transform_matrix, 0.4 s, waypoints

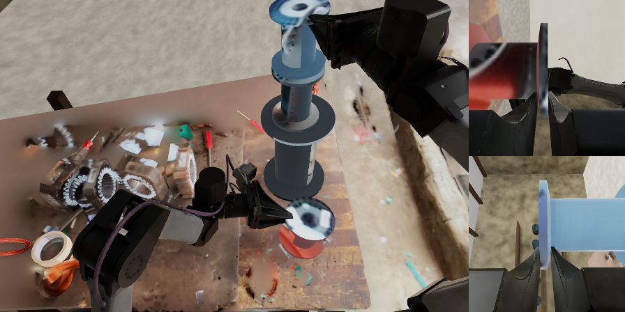R 410 -166 506, 99 12 -4, -4 -3 -100, 11. L 260 -82 119, -3 -99 -16, 3 -16 99, 11. Camera -118 25 823, 64 -1 -77, -14 -99 -10
right matrix: 0.118 -0.037 0.992 0.410 -0.993 -0.029 0.117 -0.166 0.024 -0.999 -0.040 0.506; gripper: 0.011
left matrix: 0.999 0.026 -0.027 0.260 -0.022 -0.160 -0.987 -0.082 -0.030 0.987 -0.160 0.119; gripper: 0.011

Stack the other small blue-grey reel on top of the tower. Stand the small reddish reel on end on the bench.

right matrix: 0.135 -0.004 0.991 0.401 -0.991 0.000 0.135 -0.167 0.000 -1.000 -0.004 0.512; gripper: 0.000
left matrix: 0.977 -0.001 -0.214 0.247 -0.214 -0.008 -0.977 -0.095 -0.001 1.000 -0.008 0.119; gripper: 0.000
